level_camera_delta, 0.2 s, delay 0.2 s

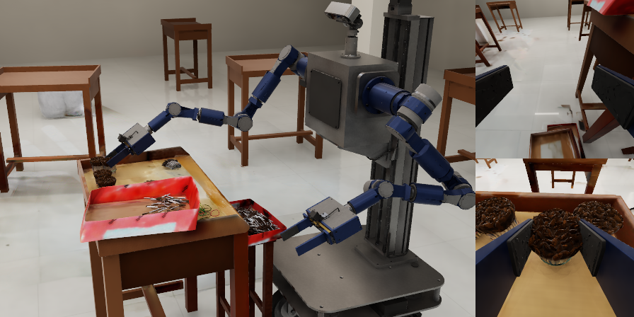R -466 702 1896, -76 54 -37, -42 2 91, 43. L 151 731 1340, -87 37 -33, -34 4 94, 86. Camera 759, 0 34 94, 100 0 0

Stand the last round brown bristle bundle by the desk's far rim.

R478503473502499500457 L500500500
